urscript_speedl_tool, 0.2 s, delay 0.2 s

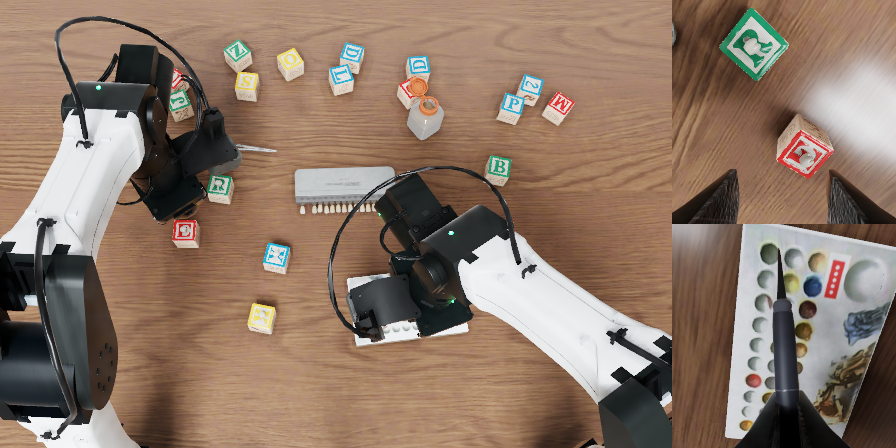R 119 847 213, -8 100 2, -35 -5 94, 8. L -184 818 344, 8 100 5, 56 0 -83, 41. Camera 910, 2 93 35, 100 -2 0

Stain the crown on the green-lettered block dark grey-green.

speedl(in_tool([0.000, 0.000, 0.000, 0.00, 0.00, 0.00]), a=5) # right
rq_move(255) # right
speedl(in_tool([0.008, -0.005, 0.025, 0.00, 0.00, 0.00]), a=5) # left
rq_move(147) # left
